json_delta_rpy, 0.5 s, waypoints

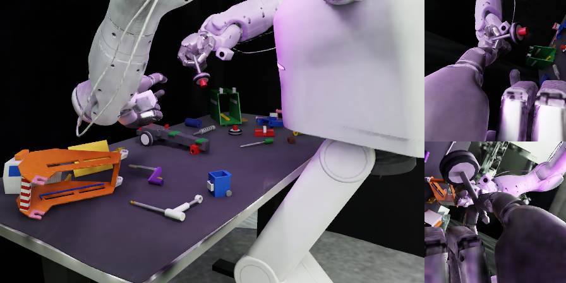R 434 23 267, -62 67 -40, -78 -48 40, 5, tips -34 -88 193, -32 -99 192, -18 -75 99, 1 -78 91, 19 -87 80. L 407 197 218, -26 -93 24, 51 -35 -79, 31, tips -44 76 197, -43 116 198, -17 75 101, 3 76 93, 21 82 84. Camera -227 922 338, 54 -80 -26, -83 -56 0

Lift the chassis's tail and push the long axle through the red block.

{"right": {"position": {"x": 0.4, "y": 0.3, "z": 0.6}, "rotation": {"roll": 0.1, "pitch": -0.1, "yaw": 0.0}, "grip": 0.00, "thumb": {"thumb_x": 0.0, "thumb_y": 0.2, "thumb_z": 0.0}, "index": {"index_x": 0.1, "index_y": 0.1, "index_z": -0.1}}, "left": {"position": {"x": -9.5, "y": -136.3, "z": -24.9}, "rotation": {"roll": -29.9, "pitch": 9.6, "yaw": 3.1}, "grip": 0.34}}
